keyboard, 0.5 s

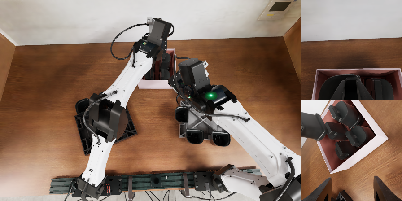R 98 577 314, -21 75 63, 66 58 -47, 43. L 9 589 521, -1 64 77, 100 1 0, 11. Camera 794, -1 93 37, 100 1 0

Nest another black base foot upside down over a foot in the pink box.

R> x1 L> a8 f1 w9 j1 x11
